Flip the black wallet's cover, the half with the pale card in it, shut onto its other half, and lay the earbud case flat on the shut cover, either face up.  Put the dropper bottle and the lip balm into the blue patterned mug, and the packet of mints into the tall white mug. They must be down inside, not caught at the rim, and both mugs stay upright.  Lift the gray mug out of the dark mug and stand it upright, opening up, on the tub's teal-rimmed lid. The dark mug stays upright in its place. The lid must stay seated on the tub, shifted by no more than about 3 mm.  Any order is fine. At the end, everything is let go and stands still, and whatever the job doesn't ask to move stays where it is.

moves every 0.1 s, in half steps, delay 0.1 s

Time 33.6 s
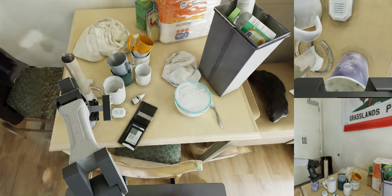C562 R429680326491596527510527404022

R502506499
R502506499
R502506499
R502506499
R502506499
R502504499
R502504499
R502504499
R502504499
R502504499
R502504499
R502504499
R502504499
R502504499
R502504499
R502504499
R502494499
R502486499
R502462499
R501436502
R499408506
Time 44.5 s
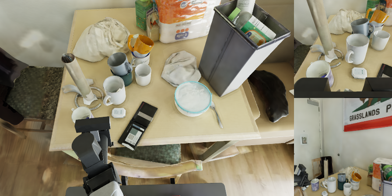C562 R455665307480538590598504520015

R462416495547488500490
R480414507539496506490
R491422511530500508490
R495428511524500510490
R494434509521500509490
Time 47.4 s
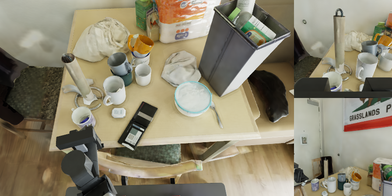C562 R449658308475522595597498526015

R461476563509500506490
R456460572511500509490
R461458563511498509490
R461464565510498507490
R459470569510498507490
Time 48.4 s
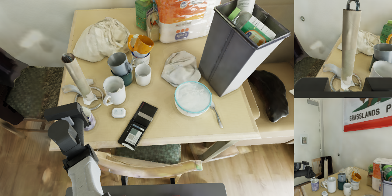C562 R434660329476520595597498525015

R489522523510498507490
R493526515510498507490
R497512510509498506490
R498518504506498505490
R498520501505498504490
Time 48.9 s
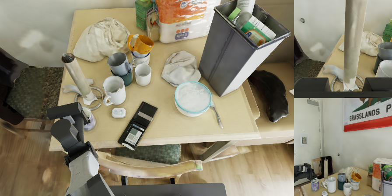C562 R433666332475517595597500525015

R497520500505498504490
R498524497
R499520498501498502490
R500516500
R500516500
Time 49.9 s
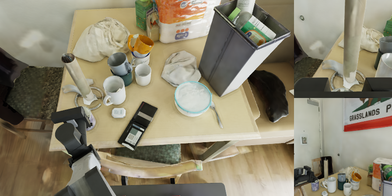C562 R433673331475518595597499525015

R499506498501498502514
R499506498501498502512
R499506498501498502510
R499508498
R499508498
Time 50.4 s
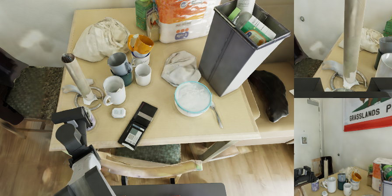C562 R433673331475517595597500525025

R499506498
hold
hold
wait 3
R500498500500500500518
R500494500500500500518
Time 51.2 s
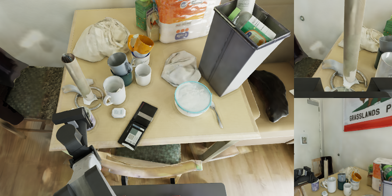C562 R433673331475517595597500525035

R500494500500500500509
R500494500
R500496500
R500496500
R500496500
R500494500
R500496500
R499496498
R499496498
R500496500
R500496500
R500496500
R500496500
R500496500
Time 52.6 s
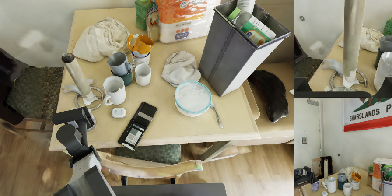C562 R433674331475518595597499525044

R500494500
R498494501
R498494501
R498494501
R498494501
R498494501
R498494501
R500494500
R498494501
R498494501
R498494501
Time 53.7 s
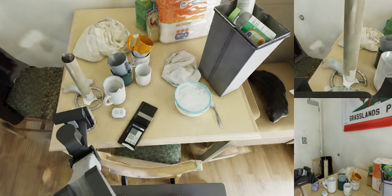C562 R433674331475518595597499525044

R500494503
R500494507501500502491
R502496513501500502491
R503496515
R500496520501498502493
R503498525500500500489
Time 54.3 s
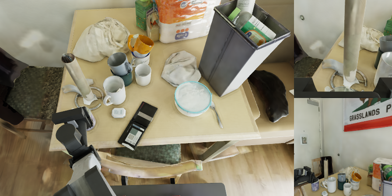C562 R433673331475518595597499526027

R505502524
R506508518
R504516509
R505520506
R505518506
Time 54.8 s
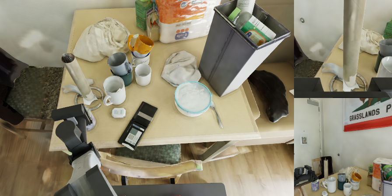C562 R433671333475517595597500525026

R505518506
R504516505
R501518504
R500518500
R500512500
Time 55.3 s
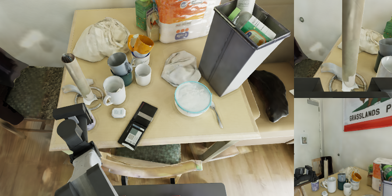C562 R433673334475518595597500525026

hold
hold
hold
R500500500501500502474
R500498500501500502474
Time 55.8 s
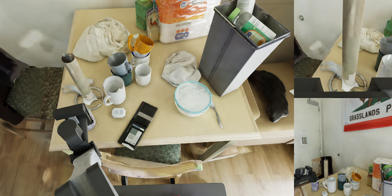C562 R433673334475518595597499526012

R494498495501500502488
R489498491501500502491
R483498487501500502491
R485500486501502502491
R480500482
R479500478
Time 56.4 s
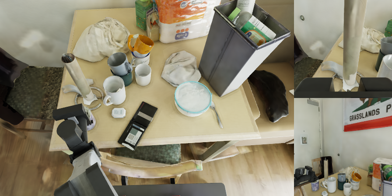C562 R432673333475518595597499526009

R481502477
R484502475
R490504473
R493506470
R498506474
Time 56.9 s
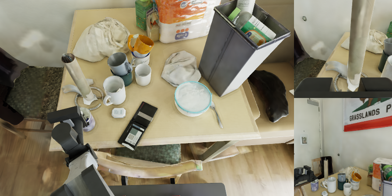C562 R429672331474517595596499527009

R502508472
R502508469
R503508470
R506506474
R506506478
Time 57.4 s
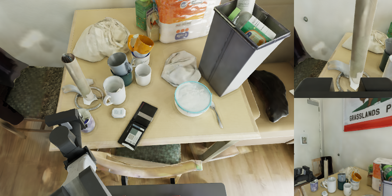C562 R428673329474516595596499527009

R508506480
R508506480
R508506480
R507504483
R506502488
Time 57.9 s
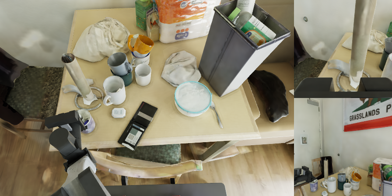C562 R428673328474516595596499526009

R505502494
R505502496
R504500499
hold
hold
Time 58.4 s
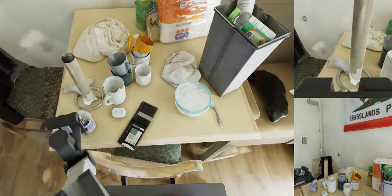C562 R428674327475517595597500526009

hold
hold
hold
R502494503498500504491
R504488505497498510491
R504486505496498515491
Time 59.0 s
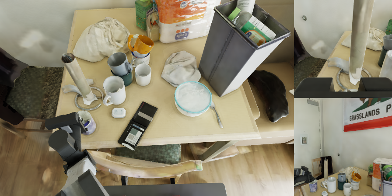C562 R429674326475518595597500525009

R504482505496498522491
R504484505496496528491
R504484505496496532491
R501484504496494535491
R500484503497494537491
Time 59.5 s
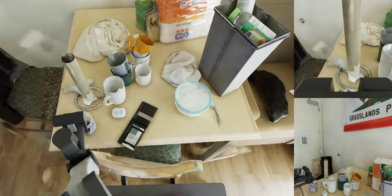C562 R432674326475521595596515522009

R497482502498494538491
R495476504499494540491
R492474506503492532491
R489476505505492524491
R486478505506492518491
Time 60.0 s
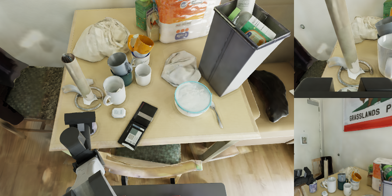C562 R433674326474521594594528520009

R486480505506492515491
R486480505508492514491
R486480505507492513491
R486480505508492511491
R486480505507494510491
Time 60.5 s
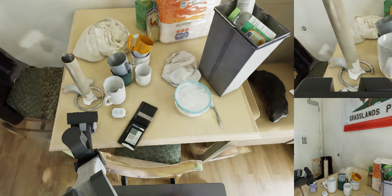C562 R433674326472520594593531521009

R488482504507496507491
R490486503505498504491
R494492502
R497498502
hold
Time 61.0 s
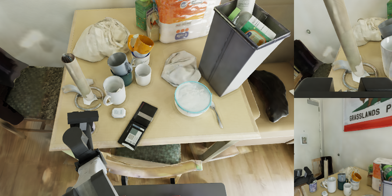C562 R432672327469517594591534524009

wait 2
R500502503500502500514
R500500503500500500510
R500500503500502500510
R501504502
R501504502
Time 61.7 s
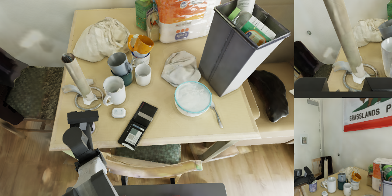C562 R432671327469516594591534524017

R501506502
R501504502
R501504502
R501506502
R502508499
R502508499
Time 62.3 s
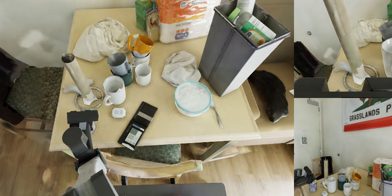C562 R432671327469516594591534524017

R502508499
R502506499
R502506499
R502506499
R502506499
R502504499
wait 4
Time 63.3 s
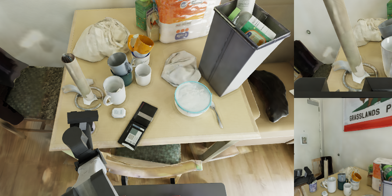C562 R432672327470517594591534523017

hold
R500488497
R501478494
R494468482493498490500
R488454469488498479500
R484454457480496465496
R488466449474496454500
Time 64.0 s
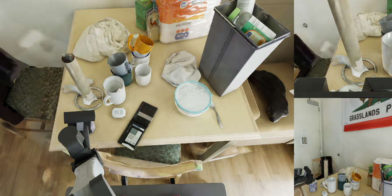C562 R428669322470528591594527522014

R507492438469496441493
R528518423462496431500
R548520409461494425500
R559504403462490424500
R564488412468488425500
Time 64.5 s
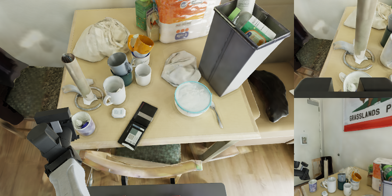C562 R427670311480553582597500524010

R566478420472486424500
R561486441477482423500
R554498456479480424500
R544518478481476422500
R535540494481474420500
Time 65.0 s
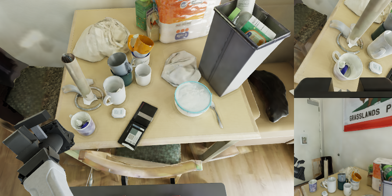C562 R432667302499569573585463537010

R528554502480470418500
R523550508481470420500
R515550514484470427500
R510556517485470435500
R513562515489478454500
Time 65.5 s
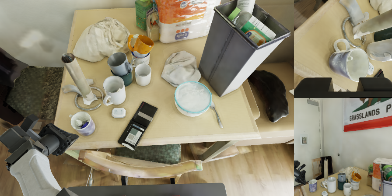C562 R433678304518573566558438553010

R514566512493484470500
R511556512498490484500
R506552515501494492500
R507546513502494496500
R507542510
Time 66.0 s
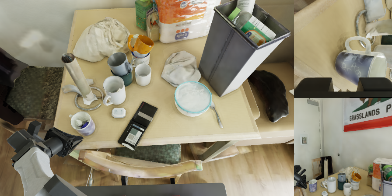C562 R434688305523573565548434558010

R506528505
R503520508
R505516506
R505516504
R507516503
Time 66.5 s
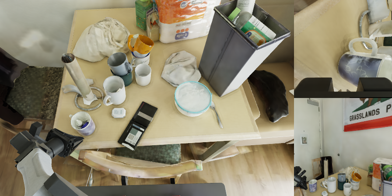C562 R434690305522572566547434558010

R508516501
R508516501
R507510503
R502504503
R502500503
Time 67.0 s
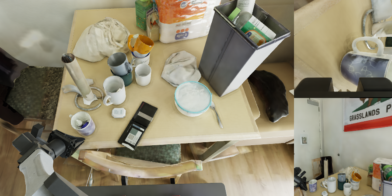C562 R434692305522572566545433559010

hold
hold
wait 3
R496498508
R493496517499502498500
R492496526
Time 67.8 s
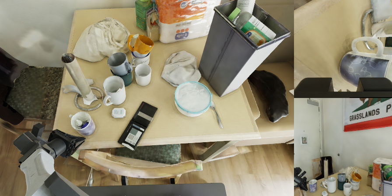C562 R435692306522572565545433559010

R491492531
R494488522
R494486519
R492488520
R491488521
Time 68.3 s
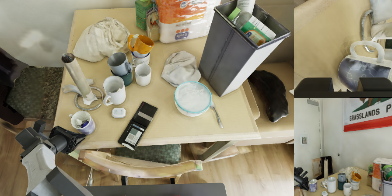C562 R434693310523572565545433558010

R490488524
R490488524
R489488525
R490488520
R491490514
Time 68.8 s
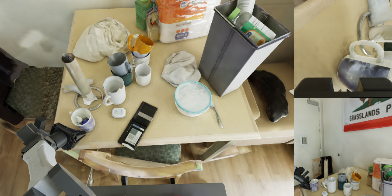C562 R434693313524572565545432558010

R491490509
R490490507
R490490507
R490490507
R490490507
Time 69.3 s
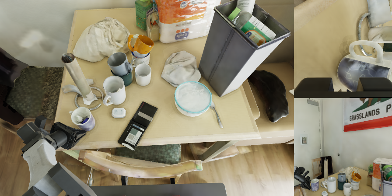C562 R434693313524572565545432558010

R492492506
R494496502
hold
hold
hold
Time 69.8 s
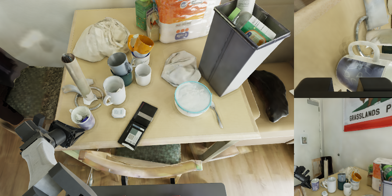C562 R433691314523572565546433558010

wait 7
R500498490
R499494481
R503464473
R513432466
R519390472
R522350479505502506500
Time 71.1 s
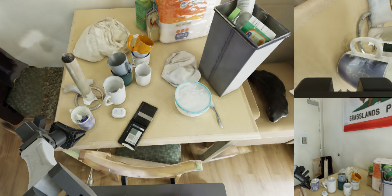C562 R435689311525574563543433561010

R536336489502502506500
R546338496496500505500
R573392494482500498521
R599446490467500492521
R612492481455498488531
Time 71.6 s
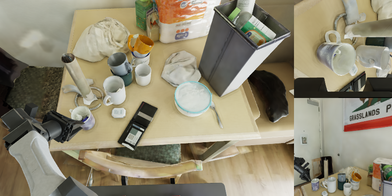C562 R446667312526579556545439565037

R611510472450496489518
R611520466448492496528
R617532460445492503515
R622550451450492509513
R623558448456492517500
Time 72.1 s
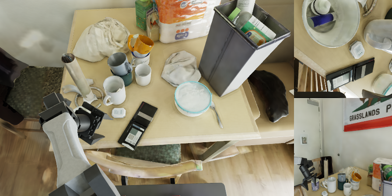C562 R469676309530591528545461580070

R600552450469490522500
R570544467486488528500
R535526487499488526500
R516512501506490523500
R495496514512490516500
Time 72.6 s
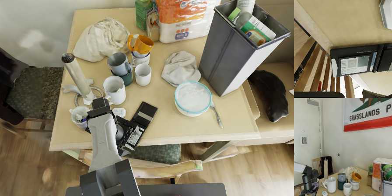C562 R488687299521598506547485587072

R491488514515492511500
R491484511515496507500
R496482508514498505500
R497482507514498505500
R496482505512498506500
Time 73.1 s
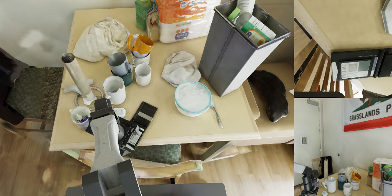C562 R487688300517598509545484588072

R497484507511498505500
R497490507507500503500
hold
R500504497
R502504496
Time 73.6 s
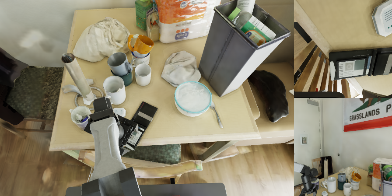C562 R486685301515598514545481587072

R502504496
R502504496
R502504496
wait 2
R499516506508500497500
R497530512515500494500
R496540515521502492500
R496534522527502490500
R496518528526502491500
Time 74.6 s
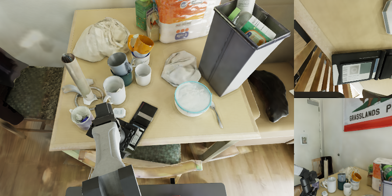C562 R487693299517597516544478587072

R496512532530504491500
R499508536533506488500
R501506529531506488500
R501502529534506485500
R502498533538506485500
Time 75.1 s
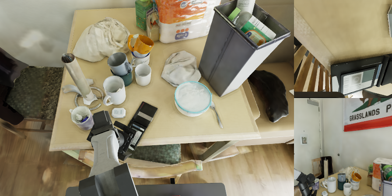C562 R487697301522594527542466584072

R502496530537506486500
R506492525537506483500
R508490519536506481500
R508488514533506484500
R504482519526506488500
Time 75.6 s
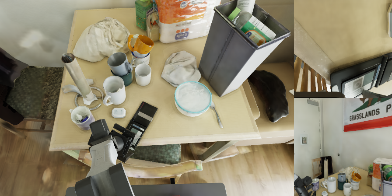C562 R488701302531586541537449578072

R501478519521506495500
R500480517515506497500
R499482513513506498500
R500482510510504497500
R499486508509504499500
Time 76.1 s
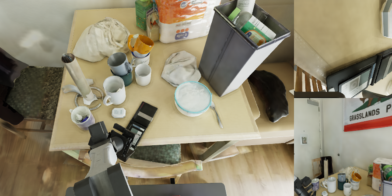C562 R489699304533582546537444574072

R498488504
R500494503
hold
hold
hold
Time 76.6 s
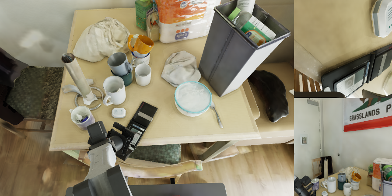C562 R488698304534581548538442572072

hold
R499492498
R499482498
R499472498
R499468496
R499466496498498497500
R500464497
R501460502498500497500
